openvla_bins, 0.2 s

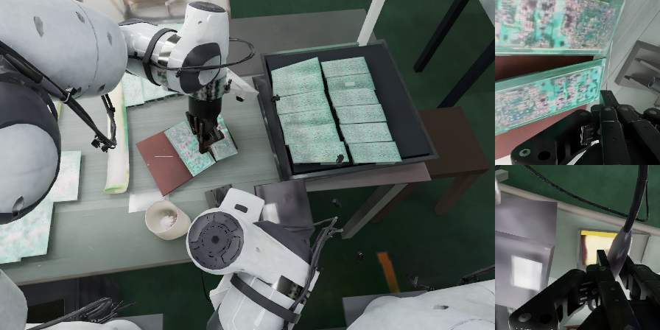R -24 170 738, 4 24 97, -93 37 -6, 16. L -108 -42 857, -10 71 69, 63 59 -51, 0. Camera 850, 0 -44 -90

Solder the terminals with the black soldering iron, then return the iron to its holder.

134 140 112 128 128 128 0 128 128 128 128 128 128 1
